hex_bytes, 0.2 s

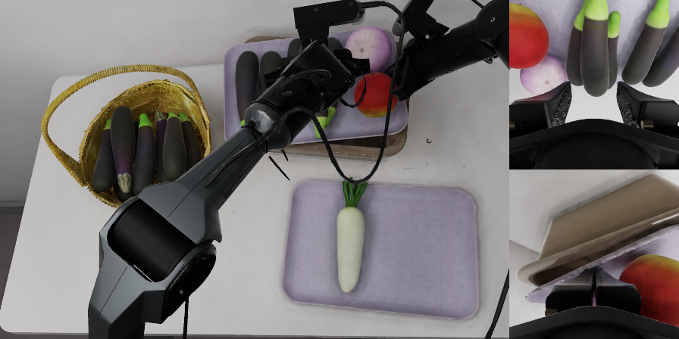R 100 754 515, -60 76 24, -53 -16 -83, 0. L -17 665 478, -3 79 61, -100 0 -5, 51. Camera 863, -15 89 43, 99 17 0

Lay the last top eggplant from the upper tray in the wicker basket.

800800800800800800FFF80E7FE8168008008007A8
